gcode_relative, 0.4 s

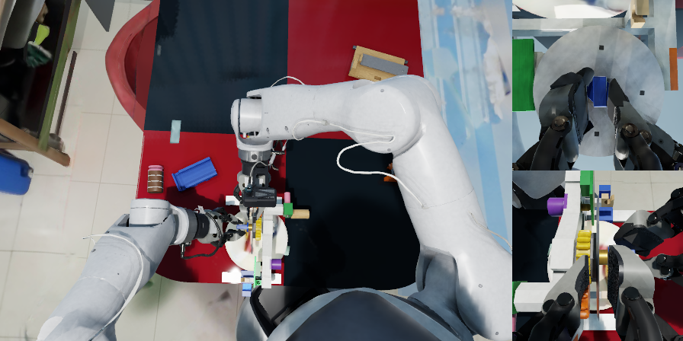R 314 -67 193, -65 58 -50, 65 76 2, 15. L 320 -24 144, -44 -55 -71, 77 -64 1, 11. Camera 253 -33 994, 17 -14 -97, -64 -77 0

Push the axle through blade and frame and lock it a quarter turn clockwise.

T1 G91 G1 X26.9 Y-23.1 Z21.1 A0.3 B0.1 C-0.1 S15.2
T2 G91 G1 X0.0 Y0.0 Z0.0 A0.0 B0.0 C0.0 S0.0
